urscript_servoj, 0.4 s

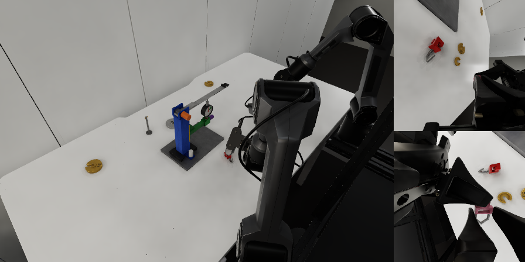R joints 29 103 -41 57 36 -77, 205 -61 79, -11 56 -82, 81 -43 -40, 39. L joints -55 113 -29 6 -46 -79, 216 -31 85, 42 -71 -57, 9 -59 80, 7. Camera -30 517 686, 50 -52 -69, -72 -69 0
servoj([0.5110, 1.8000, -0.7199, 0.9915, 0.6277, -1.3422]) # right
rq_move(156) # right
servoj([-0.9646, 1.9671, -0.5092, 0.1096, -0.8018, -1.3748]) # left
rq_move(237) # left

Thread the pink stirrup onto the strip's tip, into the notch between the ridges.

servoj([0.4600, 1.7305, -0.7327, 0.8837, 0.7032, -1.2546]) # right
rq_move(154) # right
servoj([-0.9646, 1.9671, -0.5092, 0.1093, -0.8089, -1.3748]) # left
rq_move(255) # left
